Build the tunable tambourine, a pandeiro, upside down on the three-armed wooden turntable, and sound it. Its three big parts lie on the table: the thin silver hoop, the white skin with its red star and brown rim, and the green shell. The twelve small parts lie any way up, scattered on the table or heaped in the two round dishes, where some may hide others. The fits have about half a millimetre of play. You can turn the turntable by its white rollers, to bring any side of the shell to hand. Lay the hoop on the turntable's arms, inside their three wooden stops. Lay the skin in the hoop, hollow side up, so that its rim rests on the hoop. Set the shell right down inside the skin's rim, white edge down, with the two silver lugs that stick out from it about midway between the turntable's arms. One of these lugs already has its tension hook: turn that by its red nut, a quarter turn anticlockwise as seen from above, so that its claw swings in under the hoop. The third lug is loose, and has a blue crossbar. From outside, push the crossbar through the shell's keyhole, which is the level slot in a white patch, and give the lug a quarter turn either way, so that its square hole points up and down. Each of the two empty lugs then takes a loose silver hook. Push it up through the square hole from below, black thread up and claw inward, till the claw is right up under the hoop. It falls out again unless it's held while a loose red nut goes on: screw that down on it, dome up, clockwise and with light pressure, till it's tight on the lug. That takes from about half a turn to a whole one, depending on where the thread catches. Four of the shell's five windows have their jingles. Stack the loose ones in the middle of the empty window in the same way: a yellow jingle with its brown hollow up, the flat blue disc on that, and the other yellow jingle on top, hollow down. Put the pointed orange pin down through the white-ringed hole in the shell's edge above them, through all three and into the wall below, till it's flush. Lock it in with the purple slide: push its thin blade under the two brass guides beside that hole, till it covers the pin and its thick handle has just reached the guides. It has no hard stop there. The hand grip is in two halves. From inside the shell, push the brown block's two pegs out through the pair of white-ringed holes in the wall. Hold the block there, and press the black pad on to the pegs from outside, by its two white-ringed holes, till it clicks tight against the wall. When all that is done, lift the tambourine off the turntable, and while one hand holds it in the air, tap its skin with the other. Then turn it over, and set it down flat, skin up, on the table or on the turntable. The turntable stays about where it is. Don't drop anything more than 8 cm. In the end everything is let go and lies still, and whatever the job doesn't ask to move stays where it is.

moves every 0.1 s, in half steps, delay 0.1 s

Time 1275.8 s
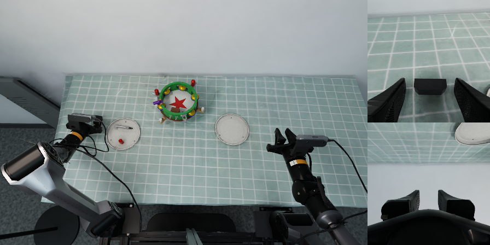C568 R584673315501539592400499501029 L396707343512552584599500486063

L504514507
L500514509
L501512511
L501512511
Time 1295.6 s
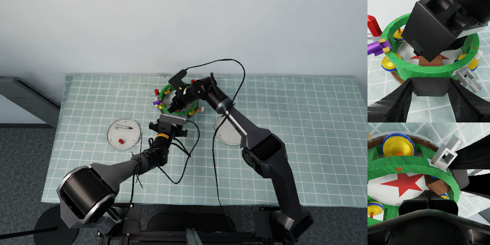C568 R485689348451586515438478425000 L485690335519552583597500478046

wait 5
L499500498
L501500497
hold
hold
hold
hold
R499498498 L500500500
R497498495 L499500503
R496500493 L500500504
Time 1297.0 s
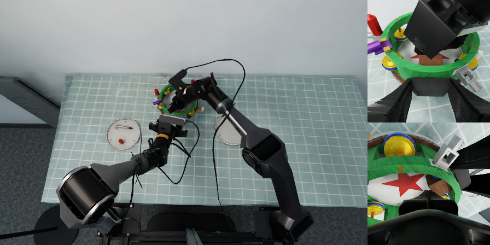C568 R485689349451586515438478425000 L485690335519552583598499478046

R495498491 L501500506
R496496489 L499500507
R497494486 L500500509
R498494488 L502500508
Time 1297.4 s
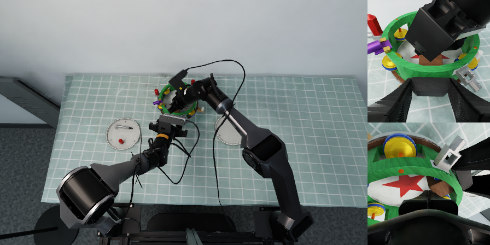C568 R485690349451586516437478425000 L485690335519552583598499478046

R499494489 L502500508
R497494490 L502500508
R496494489 L502500508
R497496490 L504498507
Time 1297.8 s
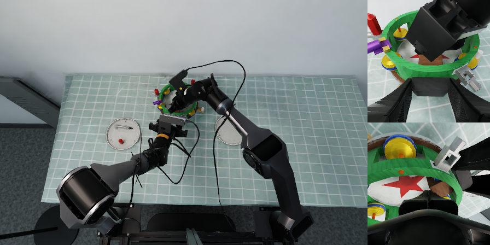C568 R485690349451586516437478425000 L485690335519552583598499478046

R497496490 L503500505
R498498492 L502500503
R496500493 L502498503
R497500495 L502498503
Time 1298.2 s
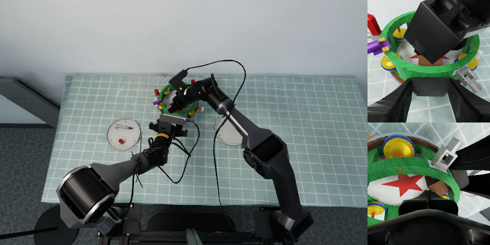C568 R485689348451586516437478425000 L485690335520553583597499478046

R497502495 L502498503
R497502495
R498500497
R497502495
R498502497
R496500497
R498502497
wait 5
R500502500 L500498500
R502502503 L502498499
R502502503 L501498497502500499514
R501500506 L501498497500500500509
R501500511 L499498498500500500507
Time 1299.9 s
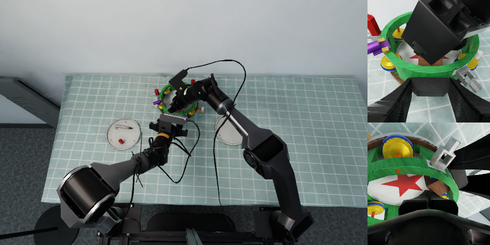C568 R485689348451586516438479425000 L485690335520552583597499477051

R503500514 L495500496
R504502516 L495502496
R506504515 L497502495
R506504515 L497502495
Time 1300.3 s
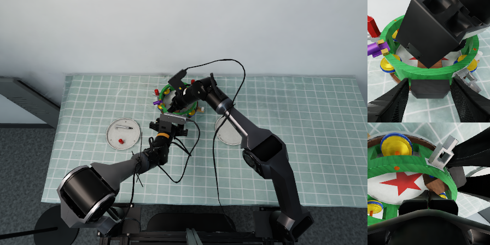C568 R485688348451586515438478424000 L485689335520552583597499477055

R508504514 L496502497
R508504514 L496502497
R507504512 L496500497
R507504512 L498502497
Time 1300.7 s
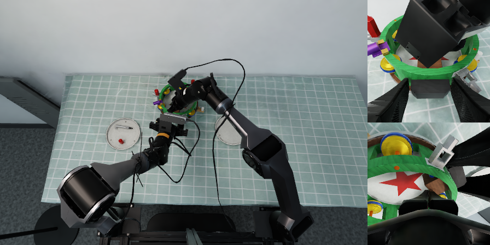C568 R485688348451586515438478424000 L485690335520552583597499477054

R506502510
R507500508
R505500504
R505500504
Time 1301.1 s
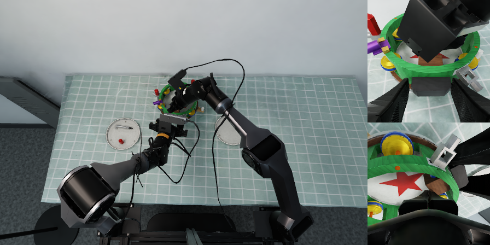C568 R485689348451586515438478424000 L485690335519553583597500477054

R503500505
R502500503
R502498503
R501496502
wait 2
L494492476
L488484454
R502474508 L486484450494498490500
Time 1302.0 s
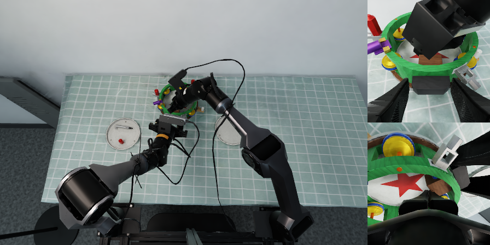C568 R485689349451586515438478425000 L485689333520552583597500477054

R505450513 L484488459487494477500
R504436516509498500500 L482494471479490466500
R505438513517496497500 L482502476472488463500
R506452506528492493500 L474506482470486462470
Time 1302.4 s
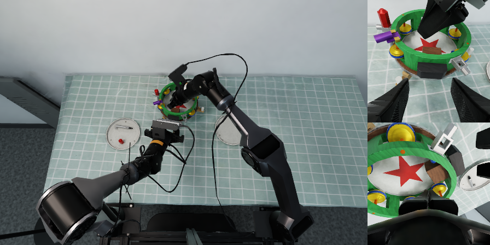C568 R485683350450585516439478424000 L482686327524554581597487480054

R505454497539486492500 L471508484469484465470
R502456492548480492534 L464510488467480466482
R498462485550476491534 L459512493466476468500
R497468479547476490524 L454514496466474471500
